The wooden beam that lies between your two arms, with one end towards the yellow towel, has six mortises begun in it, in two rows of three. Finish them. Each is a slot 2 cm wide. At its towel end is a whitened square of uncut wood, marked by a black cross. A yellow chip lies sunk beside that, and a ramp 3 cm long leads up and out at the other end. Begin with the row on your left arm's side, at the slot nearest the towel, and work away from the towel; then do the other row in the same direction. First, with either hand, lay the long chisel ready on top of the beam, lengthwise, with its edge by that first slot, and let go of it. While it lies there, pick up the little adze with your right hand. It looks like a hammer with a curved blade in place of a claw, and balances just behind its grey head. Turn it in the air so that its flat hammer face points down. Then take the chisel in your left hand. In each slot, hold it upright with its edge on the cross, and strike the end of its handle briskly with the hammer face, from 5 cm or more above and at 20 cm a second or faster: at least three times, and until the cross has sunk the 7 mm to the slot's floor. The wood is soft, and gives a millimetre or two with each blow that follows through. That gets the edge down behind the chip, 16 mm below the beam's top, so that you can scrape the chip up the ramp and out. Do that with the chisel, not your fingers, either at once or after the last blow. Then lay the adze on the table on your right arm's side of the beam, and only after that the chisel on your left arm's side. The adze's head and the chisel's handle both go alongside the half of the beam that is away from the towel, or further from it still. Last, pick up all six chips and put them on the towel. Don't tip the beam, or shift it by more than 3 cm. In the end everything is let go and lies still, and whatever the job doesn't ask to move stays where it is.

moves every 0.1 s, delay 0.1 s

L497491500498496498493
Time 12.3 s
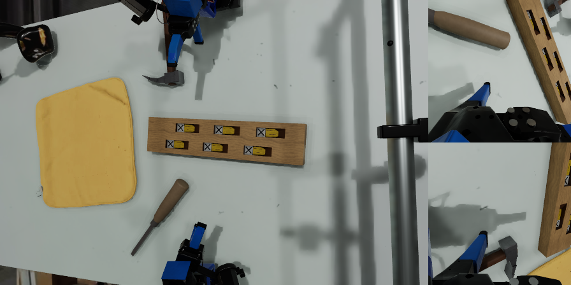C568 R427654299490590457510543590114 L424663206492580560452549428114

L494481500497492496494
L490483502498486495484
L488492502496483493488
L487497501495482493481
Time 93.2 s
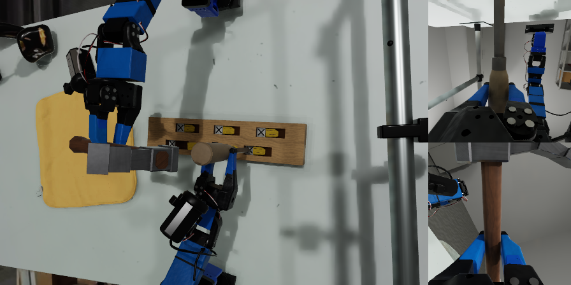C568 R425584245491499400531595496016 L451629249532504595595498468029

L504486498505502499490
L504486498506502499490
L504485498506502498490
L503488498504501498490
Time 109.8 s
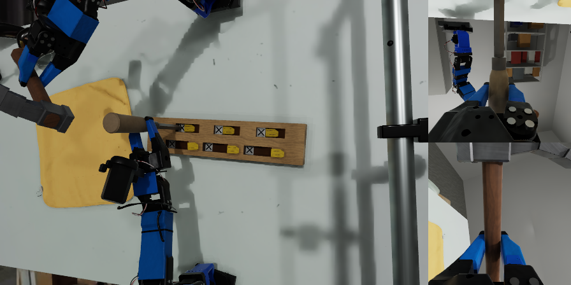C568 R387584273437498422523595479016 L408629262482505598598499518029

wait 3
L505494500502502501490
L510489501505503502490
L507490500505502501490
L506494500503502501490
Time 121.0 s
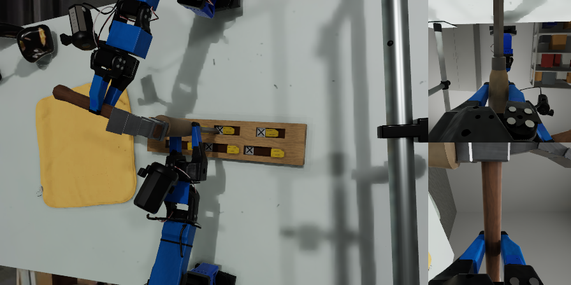C568 R409599262466500406504600499016 L433629260509507599600499491029

R496466504493501483490 L501497500
R497464502492500483490
R498467499494499482490
R498496499500500498490
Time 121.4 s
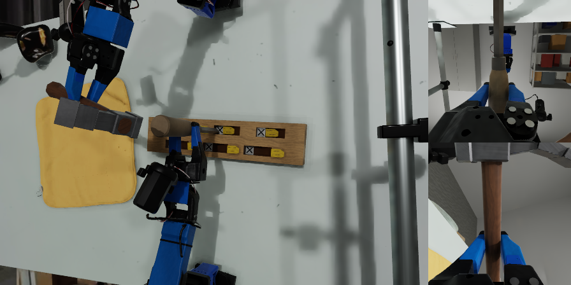C568 R409586263466499406527596489016 L433629260509507599600499491029

R498525499505502514490
R499541497510502518490
R500539497509501518490
R501533497506500518490
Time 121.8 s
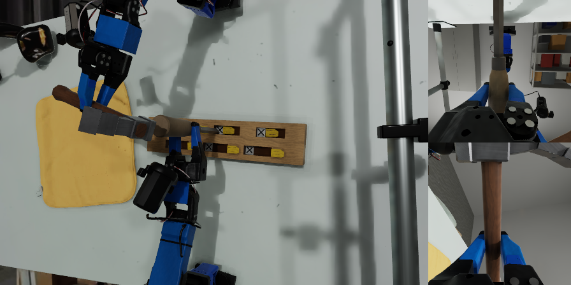C568 R409596262466498406508600495016 L433629260509507599600499491029

R501534493507500518490
R499508499503500503490
R496492504502501486490
R496479504499501481490
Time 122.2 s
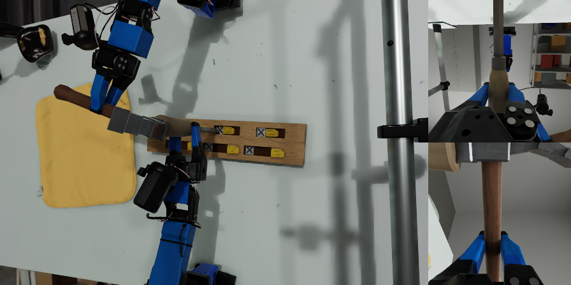C568 R410598262466495406499600495016 L433630260509508599600499491029

R496468503494501482490
R497463502492500483490
R497468499494500482490
R498482498497500490490
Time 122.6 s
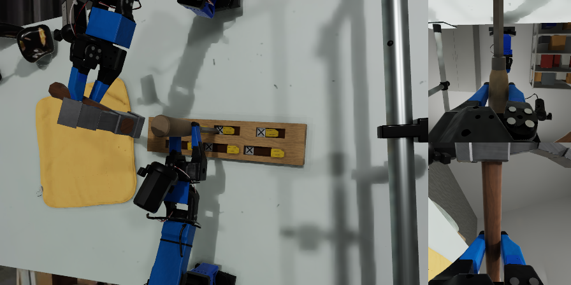C568 R409585263466499406531594488016 L433630260509508599600499491029

R498495499
R498503499
R498502499
R498502499
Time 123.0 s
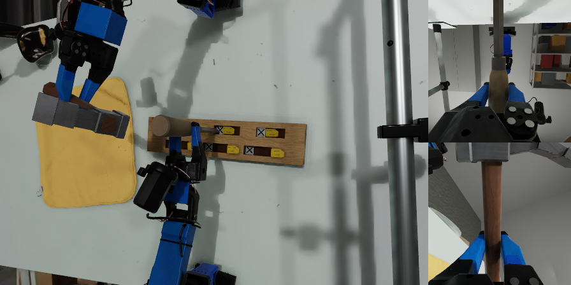C568 R409583263466498406532594486016 L433630260509508599600499491029

R498501499
hold
hold
hold
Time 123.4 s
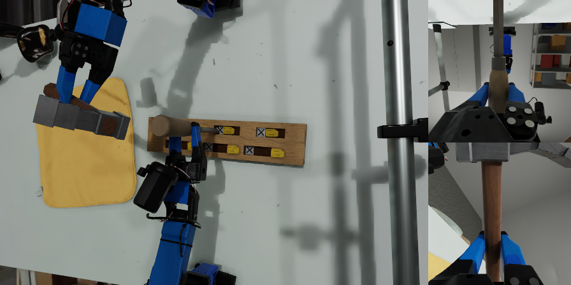C568 R409584262466499406533594487016 L433630260509508599600499491029

hold
R498514502503502508490
R497528503506503516490
R499536502508502518490
R501535500507501518490
